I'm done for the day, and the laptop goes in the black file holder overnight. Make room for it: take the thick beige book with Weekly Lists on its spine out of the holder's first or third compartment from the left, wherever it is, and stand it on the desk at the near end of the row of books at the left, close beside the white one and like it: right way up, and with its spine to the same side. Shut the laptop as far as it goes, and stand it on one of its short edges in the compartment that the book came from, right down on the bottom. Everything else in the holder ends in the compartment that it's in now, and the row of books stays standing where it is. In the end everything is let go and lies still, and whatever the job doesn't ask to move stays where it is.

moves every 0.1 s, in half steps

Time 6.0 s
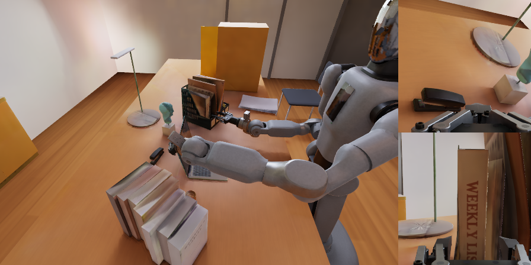C536 R525681545418502557557500582053e677675489 L463659440453549573556452568000e577614340

R481504511e485494549 L499528535
R485502508e493492558 L502522524
R490500502 L499512508
R496500499 L498508500e498490500
L500506498e498490498
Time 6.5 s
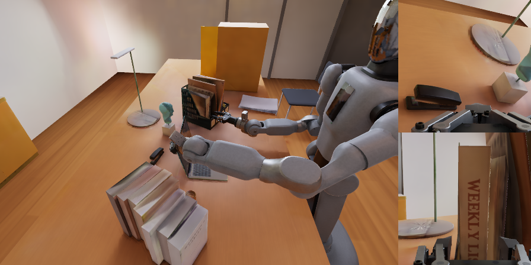C536 R522682546418502557557500582053e674674496 L464663445453549573556452568000e576615344

L497502494
L497500496
hold
hold
R485500506 L518500497
R470500513 L538500496
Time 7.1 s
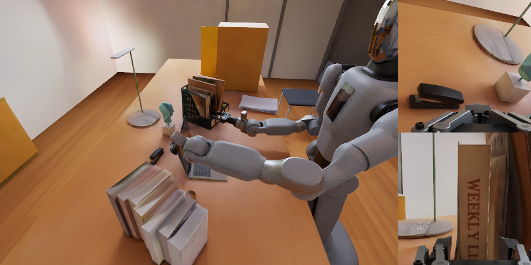C536 R520682547418502557557500582053e673674497 L465663443452550572555453569000e577615341

R462498518e465494534 L573498499
R464500518e468492539 L596492505503502504500
R468498517 L615500509501504504500
R472500516 L621510512500506502500e545504426
R478502516502498500494 L623522511500506502500e545502434
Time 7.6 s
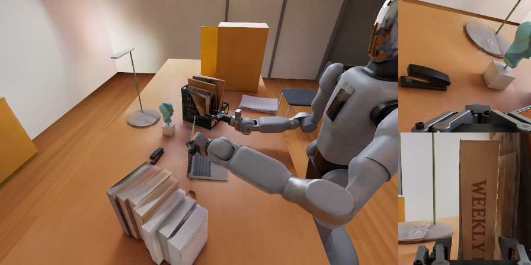C536 R513682552418502557557500582052e665673502 L486661440449547572555454569000e588618322

R480500517502498500494 L621532508
R490502512500500500482e489492522 L619544508500506500500
R497500505500500500485e497492523 L612548505500504502500
R500500498500500500460 L604558504498504502500
R499500496500500500460 L598564505498504502500
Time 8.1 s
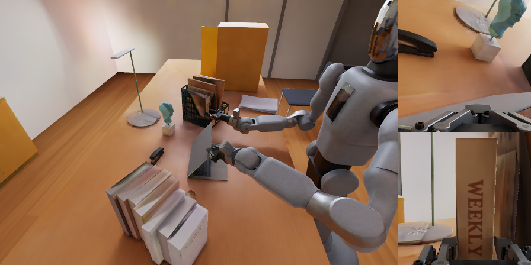C536 R511682554418502557557500582042e663671506 L510672440448545573558456569000e599622311

R500500498500500500460 L587572503e546536481
R498500498500500500460 L583578499500502502500e546540485
Re500496512 L563570500
Re500494514 L549562501
L533544501502502502500
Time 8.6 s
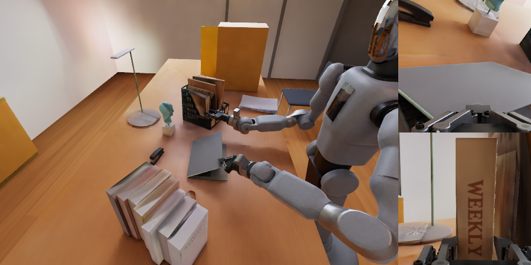C536 R511682554418502557557500582042e663671507 L526688439447544573560458568000e607628308

L524534500
L510520498
L504510501
L502504502
L504504501
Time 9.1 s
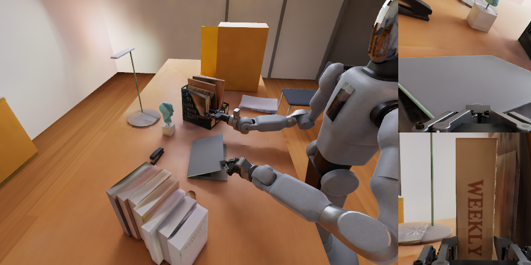C536 R511682554418502557557500582042e663671507 L527692439448543573560457568000e609629308

L504504501
L504504501
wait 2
R504480497 L501494496
R505462495 L499484492
R509430495 L498472484
R512406496 L493460483
R512394496 L492448477
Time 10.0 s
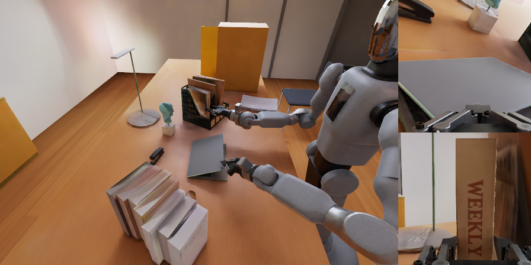C536 R512670552418504557557499582042e666670509 L527688436448544573560457568000e610626305

R512398496 L494440473
R521416493 L489432471
R530430487 L489428471
R556458469 L488432474503490504514e523488480
R576470456e571506473 L486438478505480503508e526500484
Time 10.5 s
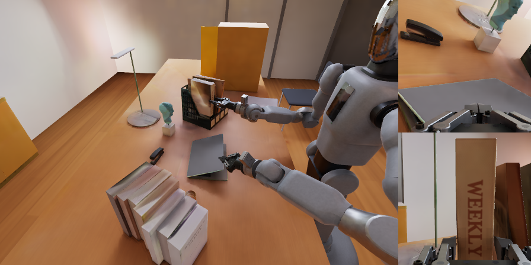C536 R521655547417502556556499583042e673670509 L524673427443543570556457571005e614620299

R596480443e592502464 L496446486509478503511
R607478435 L488444486509474505505
R607478433 L488448488509472503512
R601480436 L491446491511474504509
R580480441 L491444491511474504513
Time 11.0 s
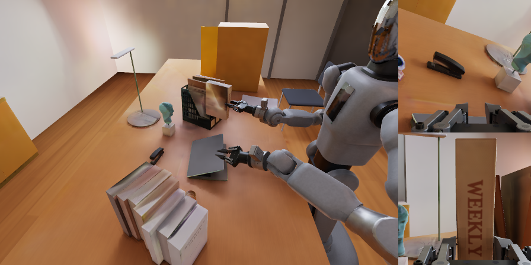C536 R545652530418502557557499582042e695667503 L520660423426536557538453580021e616621298

R560482442 L490448489509474503509
R527488437504486501490 L489444492509474505513
R501492431510474500490 L488446490509474505509e493532521
R473494419516466498490 L488446490511474504513e492538526
R453496402516462498490 L488444488511472504509
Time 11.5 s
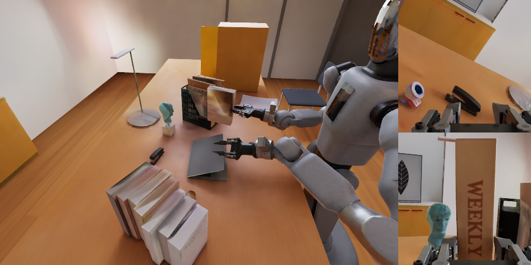C536 R546651510408500538538493592042e701664506 L516648418412530538518448583040e614628303

R440496398520464499490 L488446488509474503513
R437498396522468501490 L486444490509474505509
R435498397522476501490e433526496 L484444488509474505512
R433498397523482503490e426534477 L489452492509478503508
R431498395523484503490 L488454490507480505510e480528542
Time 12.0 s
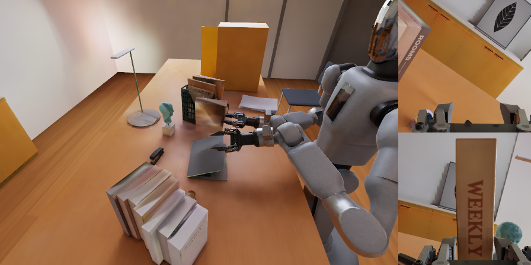C536 R530652481401496514514473595042e686668509 L512636415405525518500443582057e607634313

R431500395523486503490 L491462491507482505507e482530541
R431498393523486505490 L493474491506484501507
R431500391523484503490 L492478489504486501500
R429500396523484503490 L493478493504492501500
R429498396523484505490 L495488495502494500500
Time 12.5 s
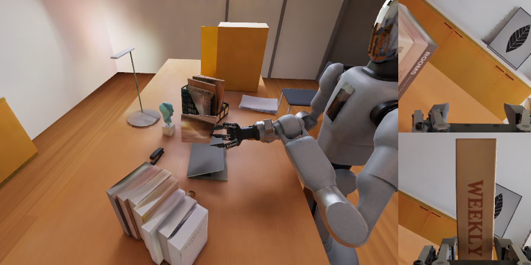C536 R512653453400493497501454589042e663672504 L511631413403523508492439579065e603639320

R434500403523486503490 L495490495
R440500410521488503490 L498494498e505514509
R450496427517490503490 L498498498e509514505
R459496442514492502490
R470494462510496502490 L497496496
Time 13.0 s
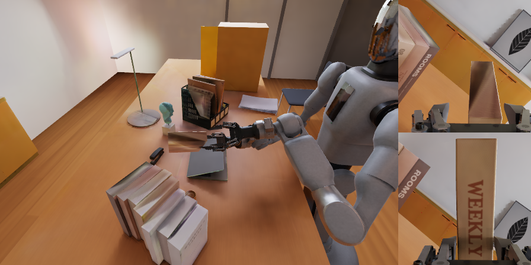C536 R500654433401493486492440580042e646671499 L511630413403524507491439579065e603640322

R478492475505498503490 L497496496
R489494492e478490512 L498496498
R496494501e484492517 Le506508501
R499492506 Le506508501
R499494506
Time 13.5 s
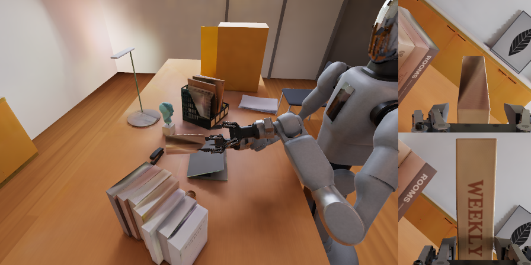C536 R498655429401493484492439579042e641669500 L510630413403523507491439579065e604641322

R497492509
R497492509
R499494506
R501496504
R500496502
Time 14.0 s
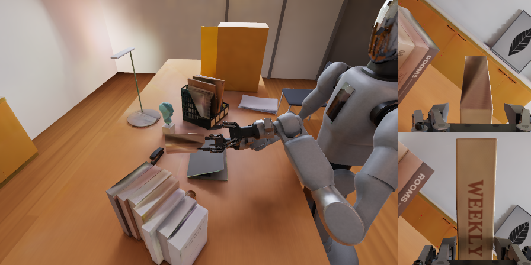C536 R498654430401493485493439579042e641669500 L510630413403523507491439579065e604641323

hold
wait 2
L483510505
L465520511
L452532514
Re488492516 L446534516e499522531
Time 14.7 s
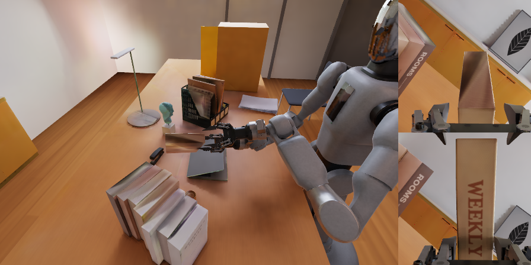C536 R498654430401492485493439579042e641669500 L503633416403523508492439579065e603643325

Re487490520 L455530511e502522526
L468524505
L484510500500500500460
L496502499500500500460
L500500498500500500460
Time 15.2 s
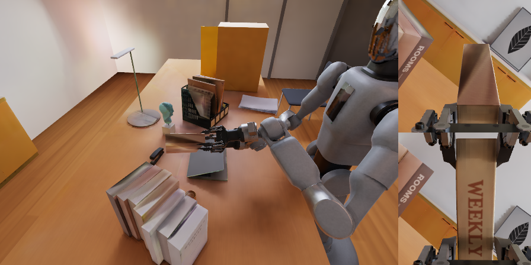C536 R498654430401492485493439579042e640668502 L498637418403523508492439579042e603645329

L499500496500498500460
L499500496500498500460
L499500496500500500460
R498500502500500500522
R498500502500500500522
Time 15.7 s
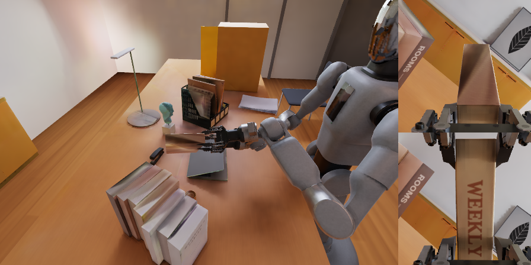C536 R498653430401492485493439579051e639668502 L498637417403523507491439579042e603645329

R498500502500500500520
R502506500502498498506 L500496502
R502506498 L500496502
R500506498 L500496502
R500504498 L500496502
R525508502504500499500
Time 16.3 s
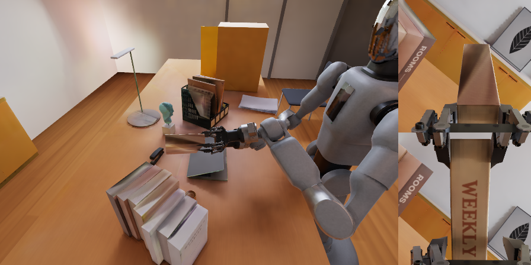C536 R498653431401492485492438578063e640668504 L498637417403523507491439579042e603645328

R548510507508502501500
R578518510512502502500
R595520514517500503500
R589528511520496499500 L511502490498498498490
R574530507521494495500 L523504480496496499490
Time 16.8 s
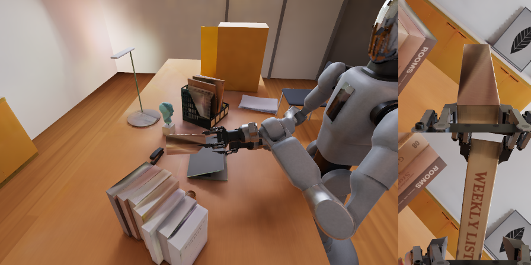C536 R517659434402494484493427568063e651667514 L499637415403524506490440579042e604645327

R561534503528488488493e535480553 L547512460489492496490e526512486
R555540500535482480493e520470564 L565520448485490492490e537518480
R547538505539480478489 L583520433484490490490
R545538501539480478492 L593518421482488491490
R537538502537480480489e486462551 L601518418478488489490e578538482
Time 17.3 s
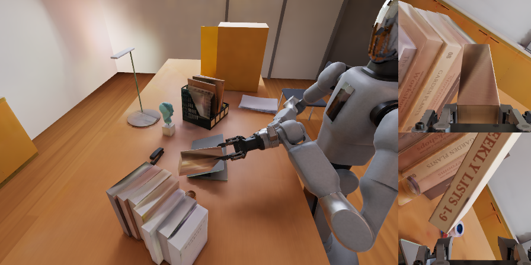C536 R530671434407521470468413538050e654658529 L517642397405530491477455586042e615648321

R533540503537480480493e486468539 L602522424478488487490e651612548
R527548516533488493494 L601526420482486487490
R521554521530492508500 L602532411484484486490
R521572521527494506500e533504503 L599526410482484489490
R516570526525496506500e540512494 L600526416482486489490e649516520
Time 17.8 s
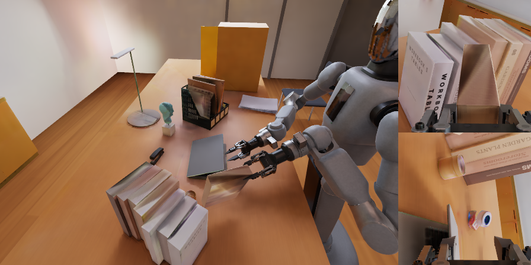C536 R536684438410531469465407509043e655654535 L543648375411536472463476590042e652667332

R511552521515498504500 L580524417482486487490e622502514
R506536515510498502500 L560526418480486487490
R501516508506500501500 L519522416482476491490
R503508504e529518481 L488524421487470492490e519532586
Re537524476 L444528426493464493490e463542613
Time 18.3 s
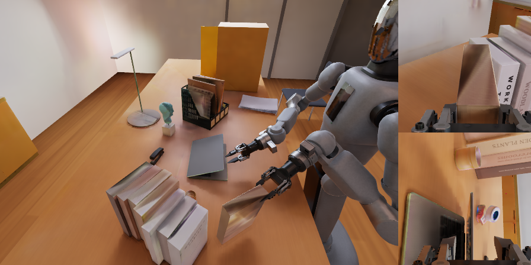C536 R536690440410531470467406502043e659656534 L550652356420537453447491584042e669669340

R502504502 L412530429493462493490
L401526434493464493490
L406530442493468491490
Re529518477 L422526453493474493490
Re536522472 L438524463495478495490
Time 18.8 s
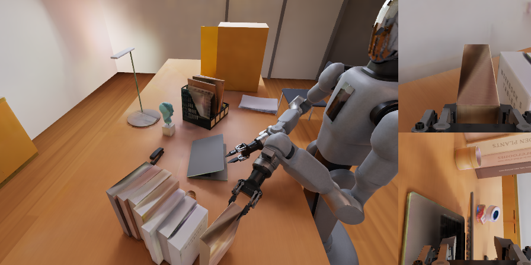C536 R536690440410531471467406502043e663658531 L527656340438537430424498565042e645674362

R502504500 L458518474497484496490
L473514482497490496490
L489510492497496496490
Re520512483 L498506498
Re518512485
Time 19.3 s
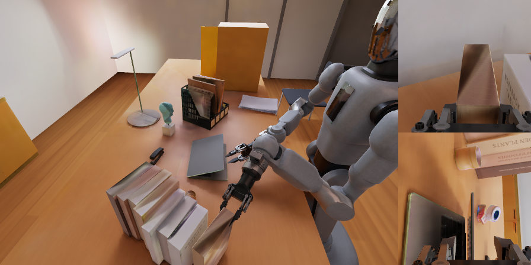C536 R537690440410532471466406503043e666660528 L521658336444536425420500560042e637673365

hold
hold
hold
hold
hold
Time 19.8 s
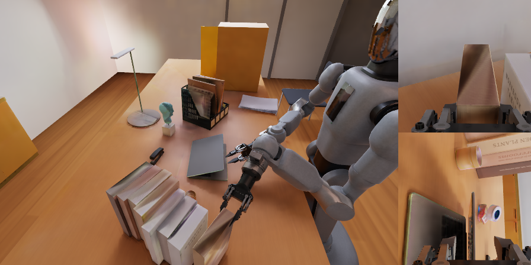C536 R537690440410532471466406503043e667661527 L521658336445536425419501559042e637673365

hold
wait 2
R487504496500500500495 L488504502
R472510490500500500495 L476508504500498500490
R457512486500500500494 L470512505
R453516485e483526454 L469514507500498500490
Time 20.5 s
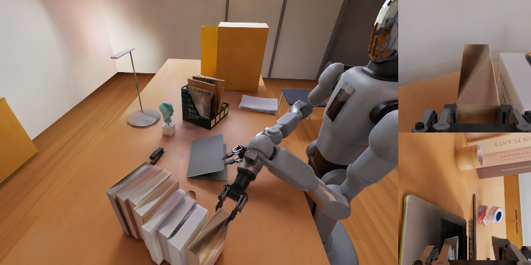C536 R532692438410532471466406503038e664663524 L517659337446536424419501559042e634673366

R453516485500500500495e486528452 L478512503
R456518489 L486512504
R467512493 L496510501
R473506496 L498510500
R486502498500500502489 L498510500
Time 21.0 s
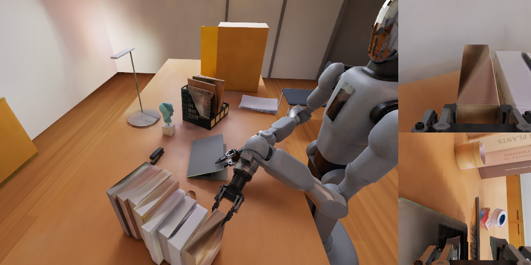C536 R523696435410532471466406502032e659667516 L514661337446536424418500558042e632672367

R494498499500500502489e502506490 L498508502
R500498500500500500492e505504491 L498508502
L498508502
L498508502
L498508500
L498508500
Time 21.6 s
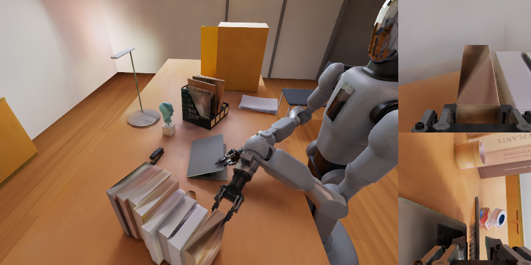C536 R522695435410532471466406502022e660668515 L514661337446536424418501558042e632672367

R500498500500500500478 L500508502502500500514
R500500500500500500478 L500508502502500500513
R500500500500500500488 L500508502502500498511
hold
Le497498492
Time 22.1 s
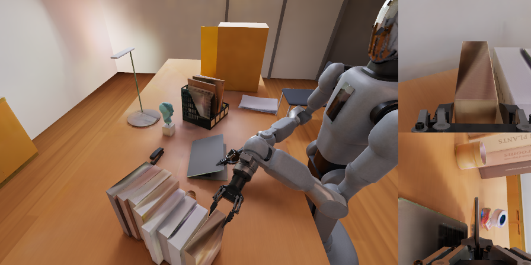C536 R523696435410532470466406502005e660668515 L514662338446537424418501558054e632672367

Le496498490
L500496498
hold
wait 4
R499488504496500501496 L505488507498502502500
R499478508492500501496 L510476515
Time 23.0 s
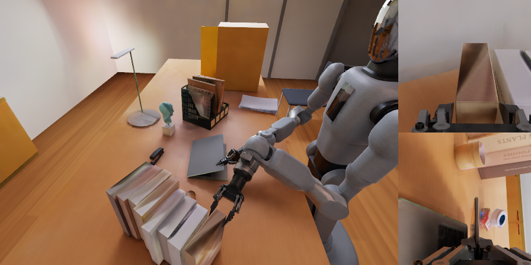C536 R523695435410532470466406504005e661667515 L515661338446536424419501558054e632672365

R498456516482500503496 L517464520496504503500
R500442524476500502496 L524462523496504503500
R500424536468502503496 L539466514497516505505
R499412545462502504496e540496510 L550472508497528507505
R501408557460502504496 L570470493493536509507
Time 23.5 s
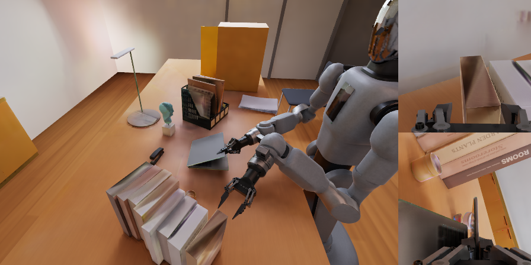C536 R523679442410521462467410529005e667666519 L524653341434531432428501570058e645673360

R502408566458502504496 L580466496494544511500e641482355
R501414575458502504496 L578468494495540509505e634462356
R502420579458502504496 L566466492495532509500
R503430585458502504496 L544474495497522507500
R504434590460502504495 L530484495496514503500
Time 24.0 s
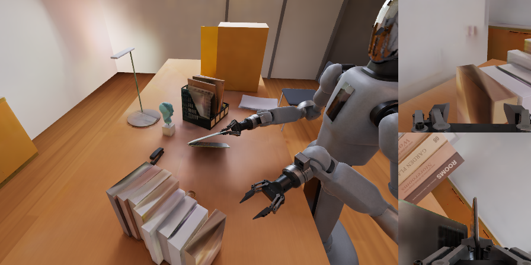C536 R525658460409502458469427562005e677663522 L539648340415524453452501588064e672665331

R505444596460502502495 L514490498498506502500
R505452598460502502496e530496495 L506496499e498486472
R505462600460502502496e527500490 Le490488473
R504468603458502502496
R504478607458502502496
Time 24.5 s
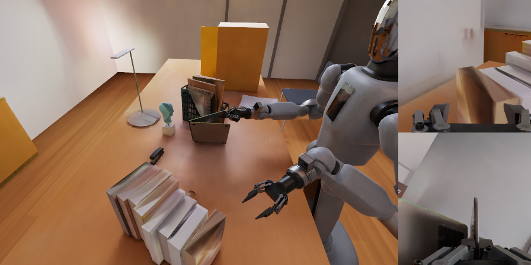C536 R526646484409483461472455585005e683662523 L540647340414523454453501588064e674662326

R506486606458502502496
R506498606460500502496
R506504602462500502496 Le494492485
R504512592466500501496 Le491492483
R505516582470500501496e493512483
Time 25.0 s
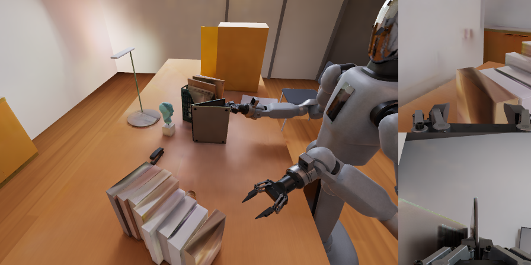C536 R528644509410468469472486595005e684662523 L540647340414523454453501588064e673661324

R502516566476502500496e493514479
R502516554478502499496
R502514538486500498496
R500510526490500500496
R500508512
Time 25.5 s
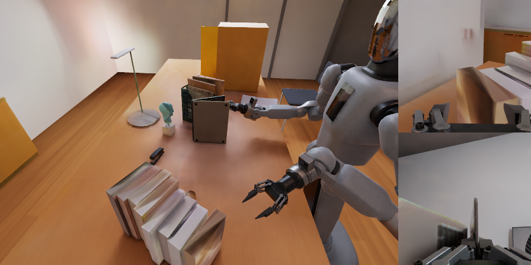C536 R528646519410464475473500596005e683663520 L540647340414523454453501588064e673661324

R499506506
R500504502500500498528
R500504502500500498528
R502502500500498500522
R502504498500498500506
